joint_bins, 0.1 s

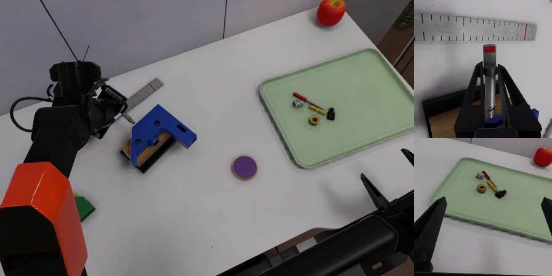R joints 0 1 -1 1 5 -11, 128 -318 120, 100 7 -5, 8 -98 18, 94. L joints -20 127 -108 33 -5 -50, 498 143 80, 51 -28 -82, 36 -79 50, 14. Camera 91 90 687, 38 -17 -91, -40 -92 0

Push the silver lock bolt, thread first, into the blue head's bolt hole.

128 128 128 128 128 128 255 128 127 128 130 127 128 0
